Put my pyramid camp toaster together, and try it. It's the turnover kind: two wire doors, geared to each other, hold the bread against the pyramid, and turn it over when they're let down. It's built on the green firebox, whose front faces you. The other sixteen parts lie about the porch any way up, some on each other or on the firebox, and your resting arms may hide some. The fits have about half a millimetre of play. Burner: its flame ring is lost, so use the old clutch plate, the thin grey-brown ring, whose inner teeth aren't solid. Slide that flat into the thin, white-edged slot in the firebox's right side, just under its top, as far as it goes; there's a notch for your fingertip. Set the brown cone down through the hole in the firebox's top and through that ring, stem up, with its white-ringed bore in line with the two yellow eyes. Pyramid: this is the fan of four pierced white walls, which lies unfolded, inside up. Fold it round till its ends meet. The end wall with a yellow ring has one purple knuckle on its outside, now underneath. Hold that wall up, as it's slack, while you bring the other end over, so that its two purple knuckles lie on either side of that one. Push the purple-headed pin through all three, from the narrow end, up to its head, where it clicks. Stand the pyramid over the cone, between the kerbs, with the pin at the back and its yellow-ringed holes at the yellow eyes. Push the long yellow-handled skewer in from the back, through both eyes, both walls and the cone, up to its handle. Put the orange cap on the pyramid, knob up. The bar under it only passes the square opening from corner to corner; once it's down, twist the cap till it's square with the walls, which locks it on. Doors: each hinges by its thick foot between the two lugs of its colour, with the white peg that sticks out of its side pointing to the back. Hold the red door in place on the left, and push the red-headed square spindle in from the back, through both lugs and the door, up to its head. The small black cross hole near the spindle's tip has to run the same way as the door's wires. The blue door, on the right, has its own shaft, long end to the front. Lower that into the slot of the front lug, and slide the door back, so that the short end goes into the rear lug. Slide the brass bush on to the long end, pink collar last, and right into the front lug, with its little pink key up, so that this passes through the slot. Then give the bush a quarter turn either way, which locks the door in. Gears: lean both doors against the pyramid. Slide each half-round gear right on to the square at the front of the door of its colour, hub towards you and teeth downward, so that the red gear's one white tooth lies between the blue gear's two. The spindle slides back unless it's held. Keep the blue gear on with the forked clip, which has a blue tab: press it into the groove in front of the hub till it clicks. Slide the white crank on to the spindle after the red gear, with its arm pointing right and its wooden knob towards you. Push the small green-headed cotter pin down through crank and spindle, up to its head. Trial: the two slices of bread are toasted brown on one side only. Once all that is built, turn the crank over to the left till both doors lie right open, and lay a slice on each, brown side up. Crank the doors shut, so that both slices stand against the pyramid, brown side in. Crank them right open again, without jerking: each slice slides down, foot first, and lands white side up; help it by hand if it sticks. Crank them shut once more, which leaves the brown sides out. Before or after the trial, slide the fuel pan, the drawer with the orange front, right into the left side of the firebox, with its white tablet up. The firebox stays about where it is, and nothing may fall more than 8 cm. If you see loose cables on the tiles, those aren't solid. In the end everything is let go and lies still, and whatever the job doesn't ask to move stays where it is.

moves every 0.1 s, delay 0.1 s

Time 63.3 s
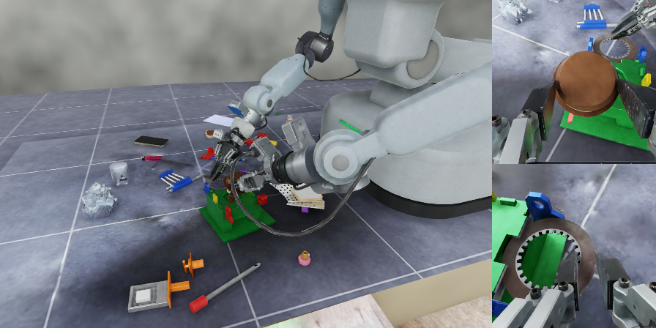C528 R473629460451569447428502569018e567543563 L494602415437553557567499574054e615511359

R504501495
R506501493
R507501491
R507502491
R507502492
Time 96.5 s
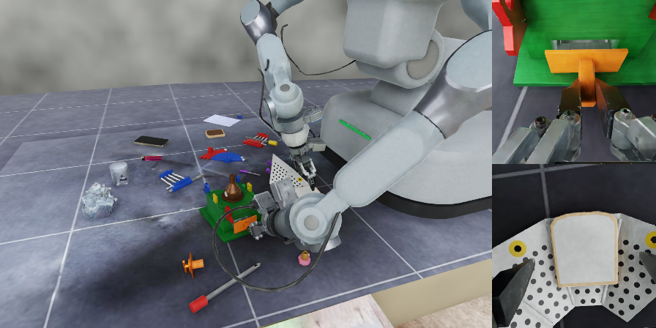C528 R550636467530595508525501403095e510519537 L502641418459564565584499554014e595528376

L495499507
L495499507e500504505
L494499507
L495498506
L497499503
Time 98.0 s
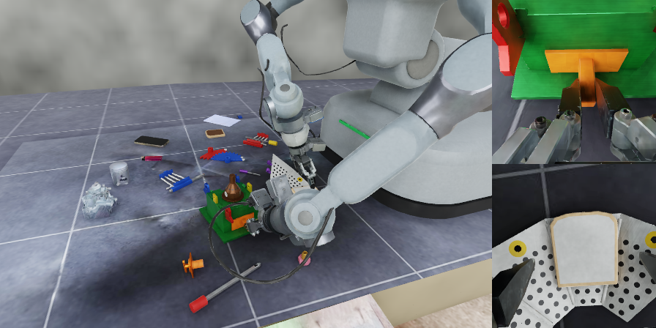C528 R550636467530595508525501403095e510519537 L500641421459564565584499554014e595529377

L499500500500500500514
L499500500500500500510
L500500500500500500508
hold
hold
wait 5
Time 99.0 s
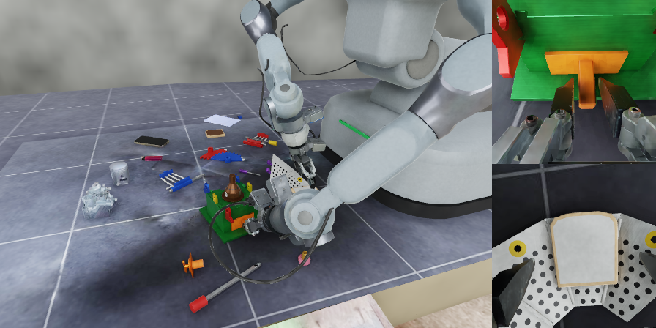C528 R550636467530595508525501403095e511520536 L500641421459564565584499554023e595529377

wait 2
R499508500501500499500
R499514500
R499516500500500498500
R500513501
R500511501
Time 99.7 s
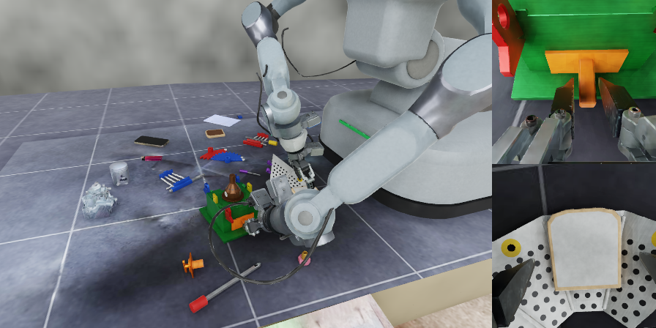C528 R549641467532594509526501403095e512521535 L500641421459564565584499554023e595529377

R503509500
R504508501
R503506501e507507501
R503506500e508508501
R504506500
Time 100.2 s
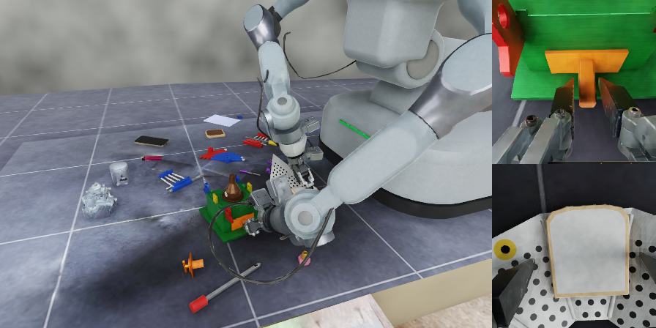C528 R551645467532594509526500403095e514523534 L500641421459564565584499554023e595529377

R502506500
R502503499500500500460
R501501499500500500460
R501500499500500500460
R501500499500500500460
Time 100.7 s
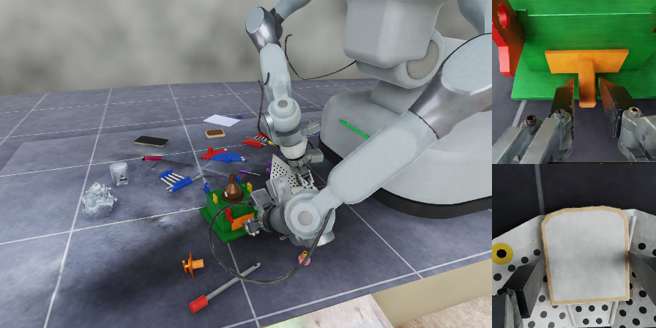C528 R551646468531594509526501403075e515524534 L500641421459564565584499554023e595529377

R501500499500500500460
R501500499500500500460
hold
hold
hold
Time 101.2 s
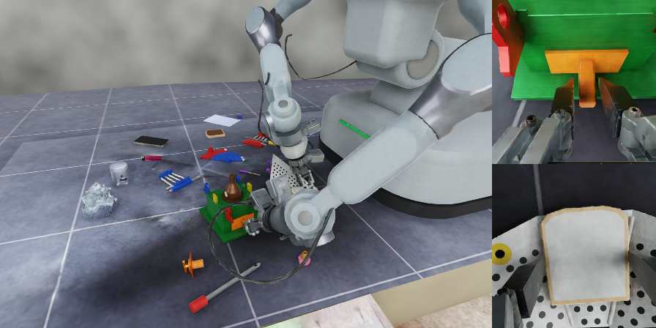C528 R551646467531594509526501403075e515524534 L500641421459564565584499554023e596528376

hold
L502496496
L505491492
L511484487501498498500
L515479486503496497500
L518476494509491493500
L521477503514486490500
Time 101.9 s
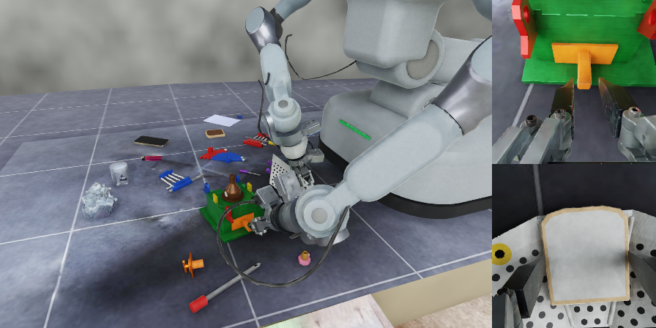C528 R551646467531594509526501403075e515525534 L505633414457562565579491560023e604524371

L524482509516484488540
L526486508517483486540
Re504504503 L526489507518484486540
Re505504503 L527492506519484486540
L527496505519484485537
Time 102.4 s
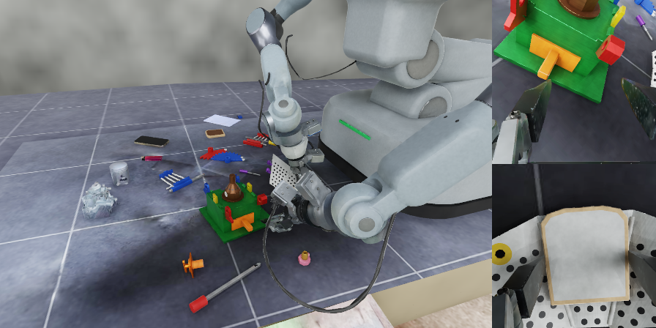C528 R551646467531595509526501403075e516525534 L517626418450551569552454572077e618522369

L528499505519484484524
L527499504519485484510
L527500504520486485500
L526500503520486485500e521506512
L527502503520486484500e521506513
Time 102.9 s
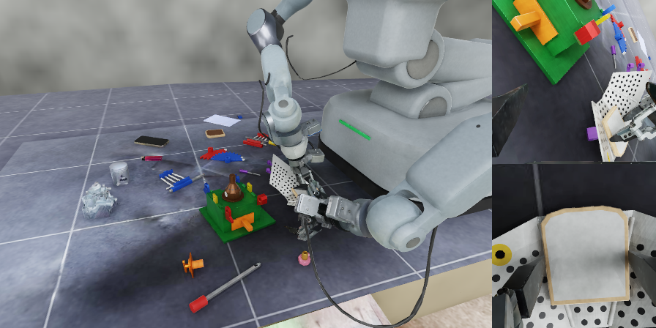C528 R551646467531594509526501403075e516526535 L530624420444541572516420558101e628523371

L526499504521486484500
L526498503521488484500
L525497503520490485500
L523497503518490486500
Re504504503 L518497502515492489500
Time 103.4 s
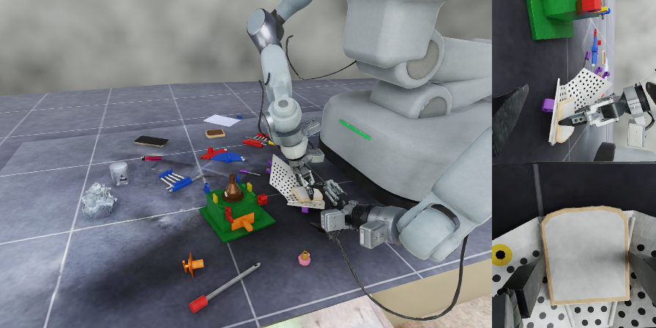C528 R551646467532594509526501403075e516526535 L541622421437530572482405524101e636524375

Re505504503 L515498503512495492500
L508499501507497495500
L505500501504498497500
R500494500 L502500500502498499500e496496494
R500487500 Le494496492
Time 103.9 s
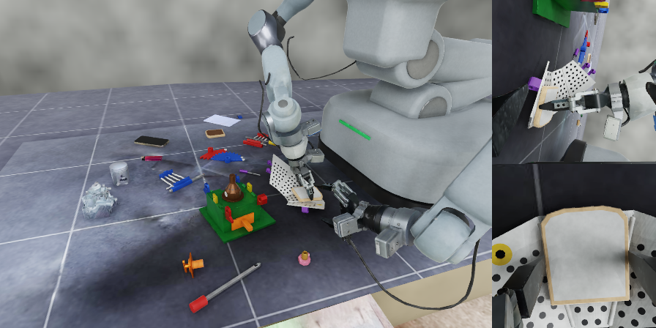C528 R551646468531594510526501403075e516525538 L545621422435525572474404510101e638523376

R499472494495498500490 L503502501
R498461488489496501490
R497460481482493503490
R499462477478490503490
R501467476475488505490 Le494497494
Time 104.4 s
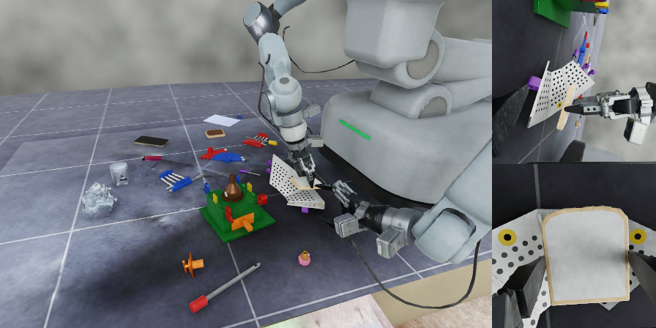C528 R549631462528596491534481408075e513520548 L546621422435526572473404510101e637522374

R500472476474488506490e504489536 Le493496493
R503480478475488507490e508494533
R502485477475490509490
R502490478475490510490
R503494480476490511490
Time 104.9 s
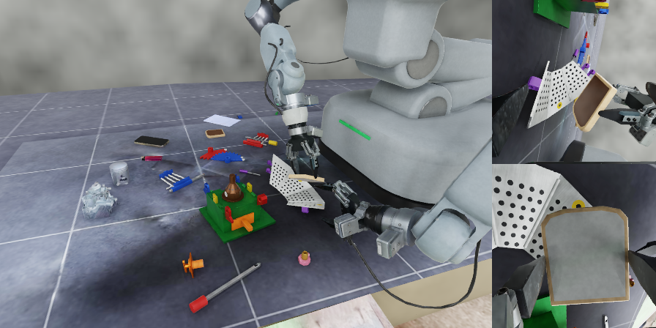C528 R546622449518586452557451434075e515516562 L546621422435526572473404510101e635521372

R501498480477491512490
R499501480478492513490 Le495497495
R497505482479494515490 Le494497494
R498506482479495517490
R500508481479495517490
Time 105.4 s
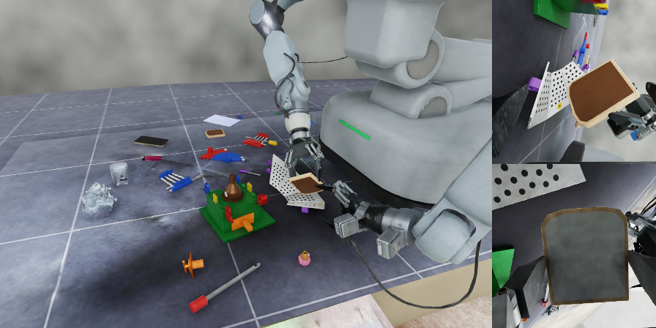C528 R544620437506562422579449466075e520520565 L546621422435526572473404510101e634521371

R498510481480496518490
R496512484482498517490
R497512486484499516490
R497510489488499513490e527524488
R498509491492500510490e527521492 Le495497496
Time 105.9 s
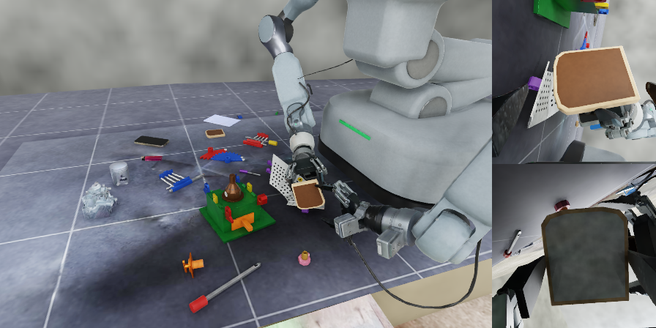C528 R543623427498533406593467486075e528530559 L546621422435526572473404510101e633521371

R495506494494502507490 Le494497495
R497503495496501504490
R497502498
R498499499e508503503
R500497498e507503503
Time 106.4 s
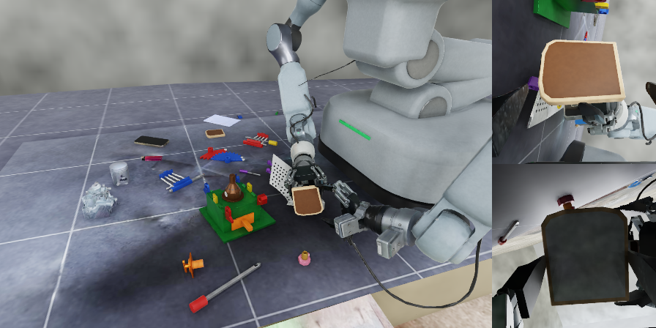C528 R542624425494527404595473487075e535535556 L546621422435526572473404510101e632520370

hold
R500498498
R500498498
R501498498
R501498499
R500498499
R500498498
R501498498
R501498498
R501498498
R500498498
R500498498
R501498498
R501498498
R501498498
R500499499
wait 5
L496503504500501500500
L492505508499502500500
L491506510
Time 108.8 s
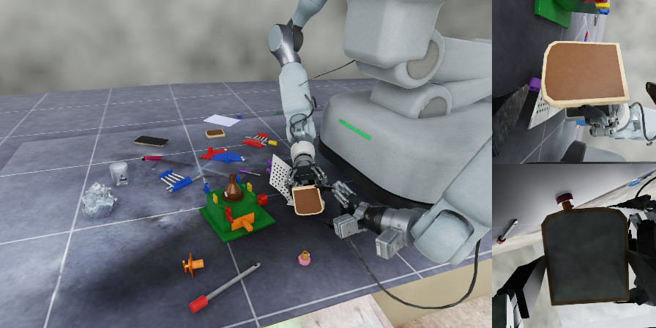C528 R542624425494527404595472486075e536535557 L544622423436526572474404511101e631521370

L495504507
L497504506
L496503506
L495503508
L496502507e494501499
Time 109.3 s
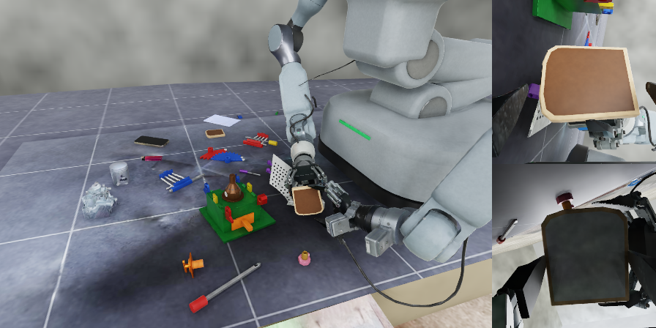C528 R542624425494527404595472486075e536535557 L541624426436526573474404512101e629523372

L496502507e493500498
L497503506
L498502504500501499460
L499501503500501499460
L500500502500500500460
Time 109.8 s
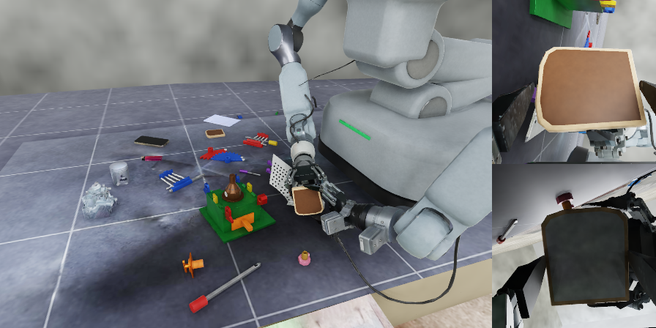C528 R542624425494527404595472486075e536535557 L540624428437527573473404512085e627523371

L500500501500500500460
L500500501500500500460
L500500501500500500460
hold
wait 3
R501500500500500500522
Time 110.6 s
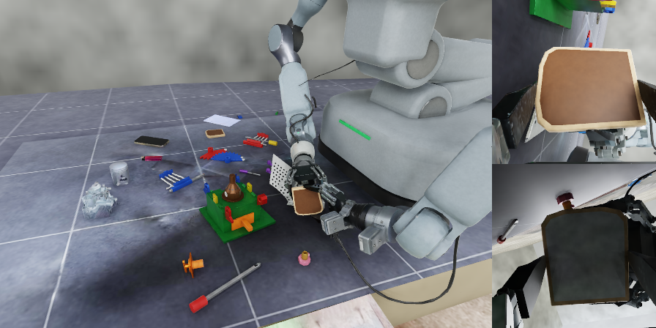C528 R542624426494527404595472486075e536535557 L540624428437527573473404512085e627523371

R501500500500500500522
R500500500500500500520
R500500500500500500507
hold
hold
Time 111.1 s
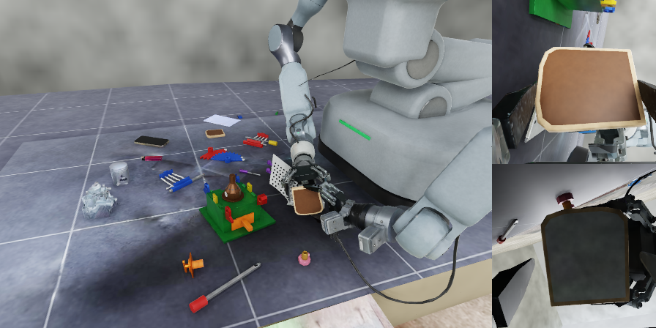C528 R542624425494527404595472486096e537535559 L540624428437527573473404512085e627523371

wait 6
R501498506
R501496513
R501494525
R503492532e514492533
R503493543504499501500e515485544
R500495552507499502500
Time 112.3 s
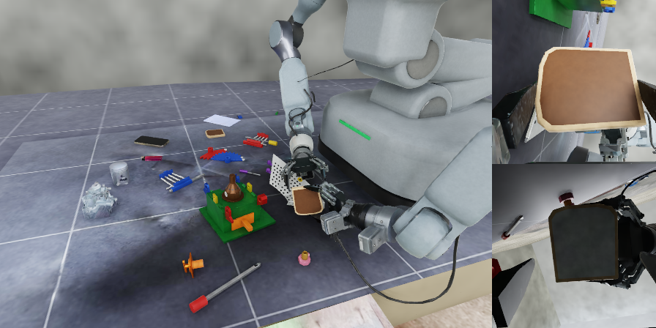C528 R543622439495529405596473487096e537529570 L540624428437527573473404512085e627523371

R493492553514496505500
R491491551520493507500
R490485550519492508460e490453541
R492487552518491507460e496455537 Le495498497
R493495556518491506460 Le495498496
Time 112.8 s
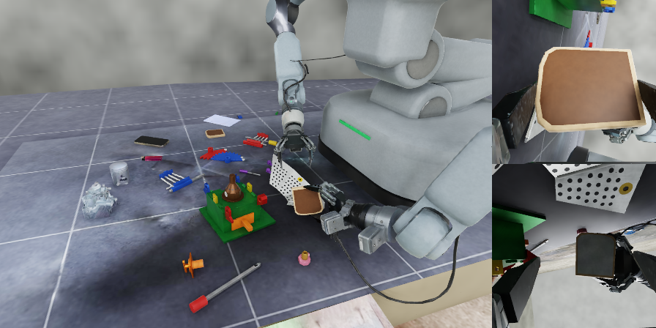C528 R539621465499555417599488491077e535512589 L540624428437527573473404512085e627523371

R490497555517491506460
R492507555516491505460
R493515555515492504460
R493524550514493503473
R493530547513493503488
